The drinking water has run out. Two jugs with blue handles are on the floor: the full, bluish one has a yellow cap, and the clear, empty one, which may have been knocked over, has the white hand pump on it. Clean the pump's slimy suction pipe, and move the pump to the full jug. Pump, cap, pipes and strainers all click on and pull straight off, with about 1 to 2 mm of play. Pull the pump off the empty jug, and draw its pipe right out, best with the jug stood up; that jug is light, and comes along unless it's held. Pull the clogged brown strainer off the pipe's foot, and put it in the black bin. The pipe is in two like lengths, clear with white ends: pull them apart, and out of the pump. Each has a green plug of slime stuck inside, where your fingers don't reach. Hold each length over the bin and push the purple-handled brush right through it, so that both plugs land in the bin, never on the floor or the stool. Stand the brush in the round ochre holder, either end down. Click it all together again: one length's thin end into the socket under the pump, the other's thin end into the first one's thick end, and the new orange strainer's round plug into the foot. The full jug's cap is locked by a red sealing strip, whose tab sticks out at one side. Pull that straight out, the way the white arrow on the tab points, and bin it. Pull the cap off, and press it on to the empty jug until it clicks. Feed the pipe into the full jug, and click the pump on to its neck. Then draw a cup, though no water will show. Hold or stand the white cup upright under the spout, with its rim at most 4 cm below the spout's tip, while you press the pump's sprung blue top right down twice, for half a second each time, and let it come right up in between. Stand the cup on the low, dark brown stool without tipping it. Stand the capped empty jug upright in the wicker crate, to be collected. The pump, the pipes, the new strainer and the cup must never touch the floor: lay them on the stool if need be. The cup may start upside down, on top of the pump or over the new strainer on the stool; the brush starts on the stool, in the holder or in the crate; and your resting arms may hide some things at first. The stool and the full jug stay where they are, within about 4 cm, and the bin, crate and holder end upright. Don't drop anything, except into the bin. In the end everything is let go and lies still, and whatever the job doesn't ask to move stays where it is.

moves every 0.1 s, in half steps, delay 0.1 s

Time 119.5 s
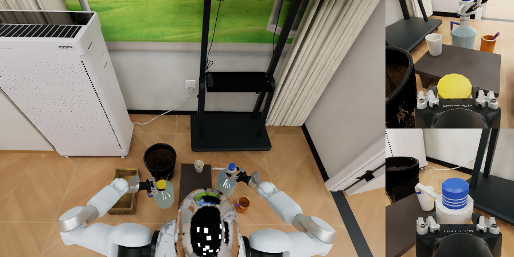C552 R568819412442549565575500566068e633731291 L460831388576558531537501407066e384729298

L500512494
L500512494
L500512494
L500512494
L500512494
L500512494
R498508498500500502490 L500512494
R498516496 L500512494
R500522496 L500512494
